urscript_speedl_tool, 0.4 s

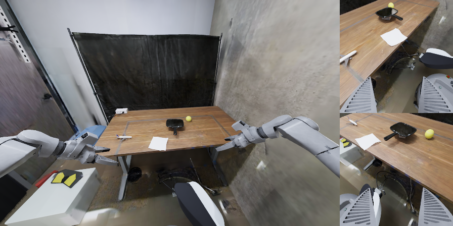R 357 535 506, -41 80 44, 73 0 68, 119. L -345 538 411, 46 77 44, 69 0 -73, 119. Base. Camera 704, 0 50 87, 100 0 0

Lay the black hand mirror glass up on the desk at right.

speedl(in_tool([0.000, 0.000, 0.000, 0.00, 0.00, 0.00]), a=5) # right
rq_move(2) # right
speedl(in_tool([0.000, 0.000, 0.000, 0.00, 0.00, 0.00]), a=5) # left
rq_move(3) # left
set_base([0.035, 0.034, -0.023])
